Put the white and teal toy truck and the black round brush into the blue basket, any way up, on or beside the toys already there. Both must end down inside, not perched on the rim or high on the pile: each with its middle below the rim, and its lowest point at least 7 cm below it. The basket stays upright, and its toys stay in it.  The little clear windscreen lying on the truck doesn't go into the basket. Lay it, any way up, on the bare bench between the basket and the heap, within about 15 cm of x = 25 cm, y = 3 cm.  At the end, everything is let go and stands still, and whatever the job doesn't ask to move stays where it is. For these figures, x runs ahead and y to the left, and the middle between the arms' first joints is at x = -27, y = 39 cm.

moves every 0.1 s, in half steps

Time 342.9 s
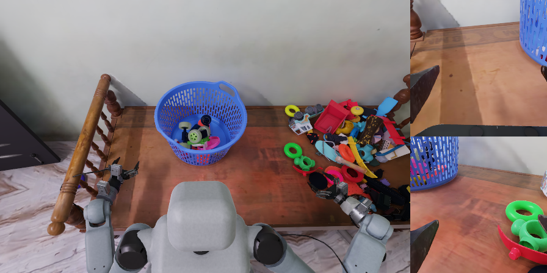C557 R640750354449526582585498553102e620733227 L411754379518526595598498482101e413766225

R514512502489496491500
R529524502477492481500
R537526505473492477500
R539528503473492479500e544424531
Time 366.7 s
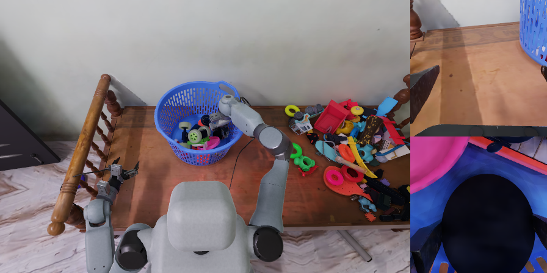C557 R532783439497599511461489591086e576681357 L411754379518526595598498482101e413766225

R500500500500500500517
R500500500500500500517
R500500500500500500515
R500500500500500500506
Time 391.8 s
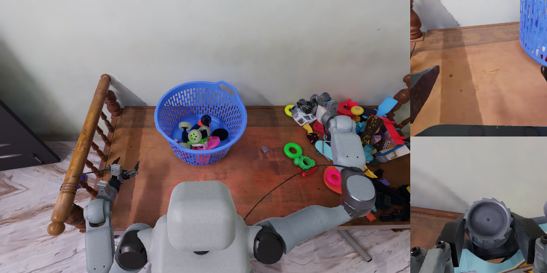C557 R638726456480546586597499523047e635684305 L411754379518526595598498482101e413766225

R386412490505508505490
R384414490505508505490
R384414488505508505490
R384420488502508504490
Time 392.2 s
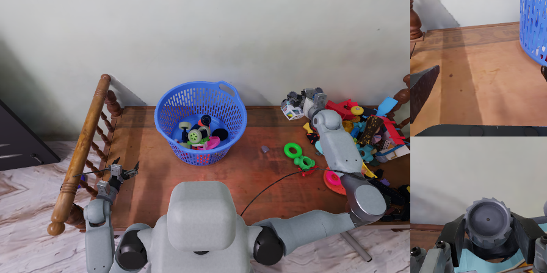C557 R619711454487544589599502514047e636682299 L411754379518526595598498482101e413766225

R383426486501508504490
R396440489500504502490
R410452491502502502490
R426462491502504502490
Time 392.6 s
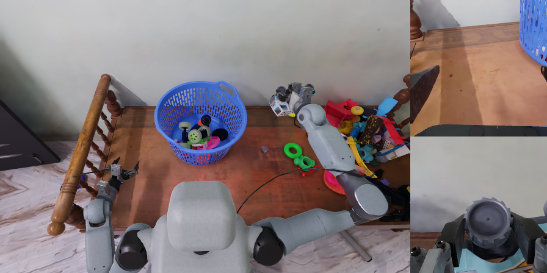C557 R601702452491545589600504508047e635678300 L411754379518526595598498482101e413766225

R447472495e487466508
R443470495500502500490e483460510
R443472493498506500490
R424468491500504500490
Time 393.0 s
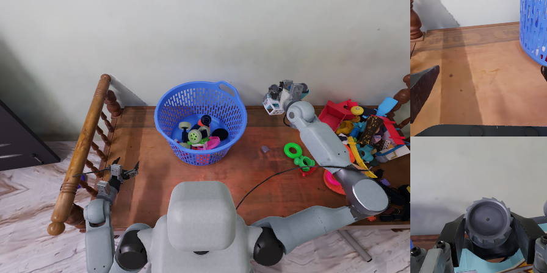C557 R590697450494545589600505504047e632672302 L411754379518526595598498482101e413766225

R443470495
R443474495500502500490
R441474493498506502490
R420466492e466450520
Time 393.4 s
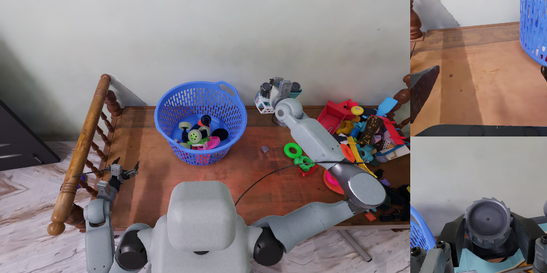C557 R578693449496546589600506501047e628666306 L411754379518526595598498482101e413766225

R445472495502502500490e475460511
R451480494500504500490
R441482493498506500490
R420474492498502500490
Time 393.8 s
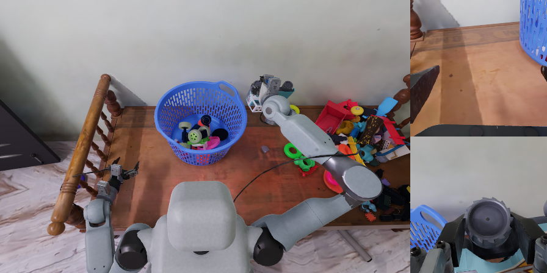C557 R566689448499547588600506498047e622659310 L411754379518526595598498482101e413766225

R443478493
R449480494500502500490
R441478493500506502490
R421474494500504502490
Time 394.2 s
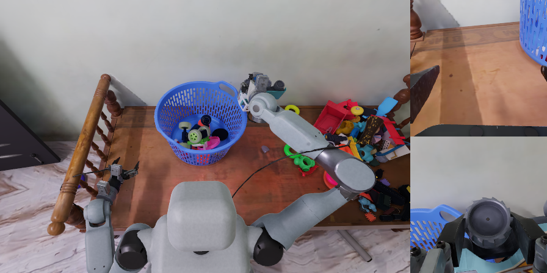C557 R556686446501548588600506495047e616654314 L411754379518526595598498482101e413766225

R445482495
R447484499498502500490
R441486499496506501490
R421482498e453488542
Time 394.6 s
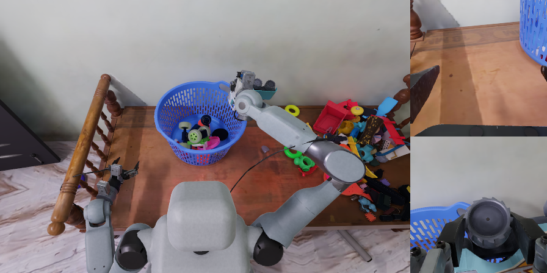C557 R542683445504550586600506492047e607648320 L411754379518526595598498482101e413766225

R447486499500502502490e474506534
R450494502499504504490
R436494504496506502490
R420492502496504502490
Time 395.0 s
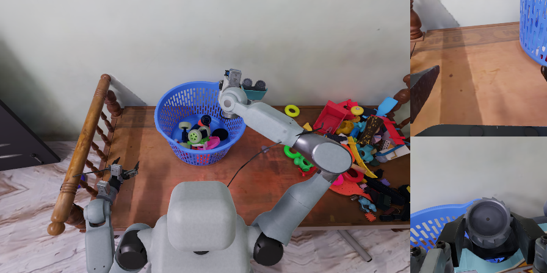C557 R532683445505552585599507490047e600647326 L411754379518526595598498482101e413766225

R448492503e469518542
R453500508498504502490e474530550
R439512512495504505490
R423512512495502505490
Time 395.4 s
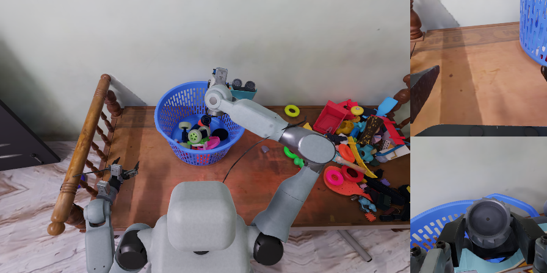C557 R518684446507555584599508487047e590649335 L411754379518526595598498482101e413766225

R451504510
R468508514498504502490e470528536
R470516516496504502490e475536539
R463522513495502505490
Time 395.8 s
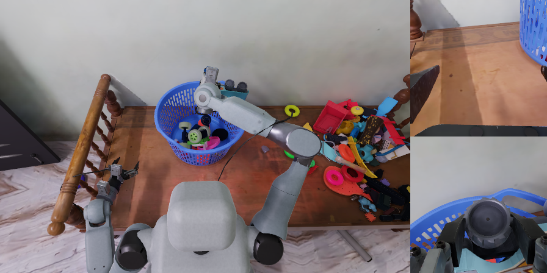C557 R510687448508556582598509484047e583653341 L411754379518526595598498482101e413766225

R473512511
R481506510
R485506508498502502490e488522520
R487506508e491526521
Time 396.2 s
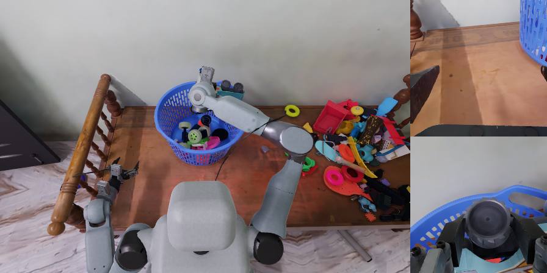C557 R507689450509557581598509483047e579655345 L411754379518526595598498482101e413766225

R485508506
R487506506
R487504506498502502490
R491502505
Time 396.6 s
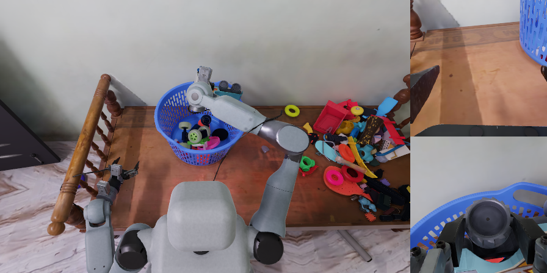C557 R505690450509558581598510482047e577657347 L411754379518526595598498482101e413766225

R494500503e497514508
Re503514508
hold
hold
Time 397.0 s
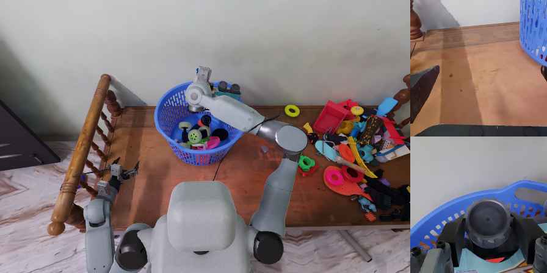C557 R504690450509559581598510482047e577659348 L411754379518526595598498482101e413766225

hold
hold
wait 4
R486524514498500502490
R471546528495502505490
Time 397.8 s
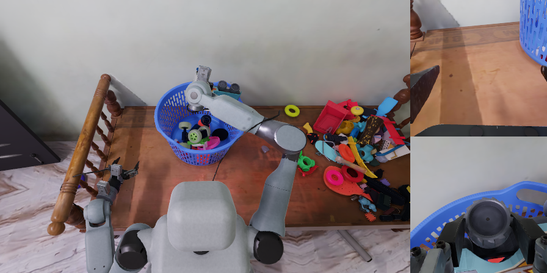C557 R502692452508559580598511482047e575660349 L411754379518526595598498482101e413766225

R462562535493502505490
R477542525494502503490
R485542526494502503490
R480550533495502505490e471544526
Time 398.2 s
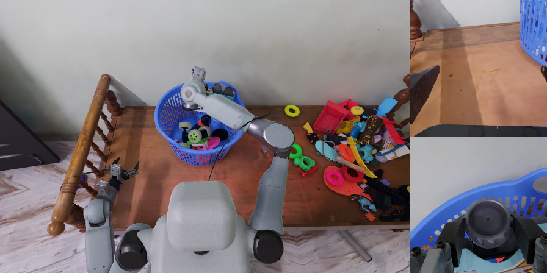C557 R497701458507562578597513480047e569664353 L411754379518526595598498482101e413766225

R474564537493502505490e465554529
R483548524494502503490
R483542526496502502490
R480550531495502505490
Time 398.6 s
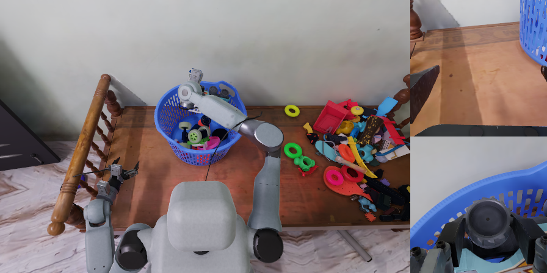C557 R493711464507565575597515479047e563672357 L411754379518526595598498482101e413766225

R478568533493502505490
R489546524e475540513
R492548519496502502490e483542512
R486562516
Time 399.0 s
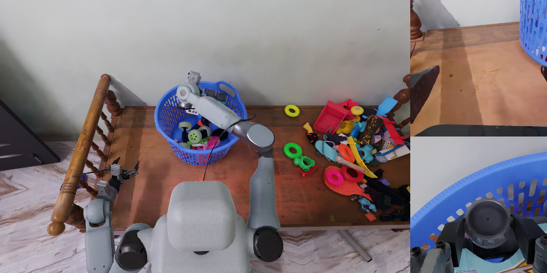C557 R490722469506568573596516477047e558680359 L411754379518526595598498482101e413766225

R484574516496500502490
R491576507
R500574500
R501564496
